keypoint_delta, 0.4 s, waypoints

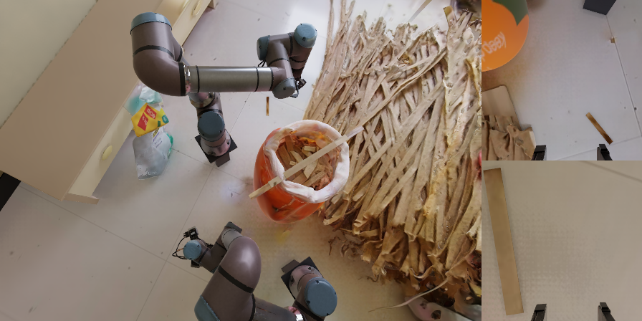R -204 1385 -98, -1 100 0, -99 -1 11, 46. L 210 977 606, -1 100 0, -74 -1 67, 46. Camera 1490, 0 97 26, 100 0 0

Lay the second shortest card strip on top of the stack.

R573581436506499510497500489 L500500500497500503504500497
